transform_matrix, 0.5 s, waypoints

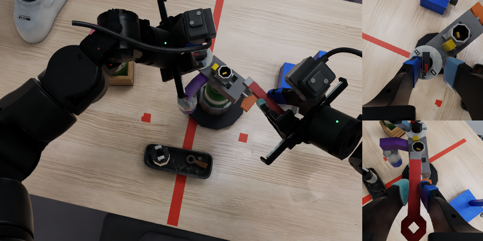R 296 -93 252, 41 59 -69, 82 -57 0, 14. L 367 27 206, 25 -56 -79, -92 -39 -1, 23. Camera 128 11 821, 19 4 -98, 19 -98 0
right matrix: 0.396 0.821 0.411 0.296 0.567 -0.570 0.594 -0.093 0.722 -0.002 -0.692 0.252; gripper: 0.014
left matrix: 0.306 -0.919 0.247 0.367 -0.731 -0.393 -0.557 0.027 0.609 -0.010 -0.793 0.206; gripper: 0.023

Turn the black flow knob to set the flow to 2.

right matrix: 0.396 0.822 0.410 0.296 0.569 -0.570 0.593 -0.093 0.721 -0.002 -0.693 0.252; gripper: 0.000
left matrix: 0.307 -0.919 0.247 0.363 -0.741 -0.393 -0.544 0.037 0.597 -0.016 -0.802 0.231; gripper: 0.024
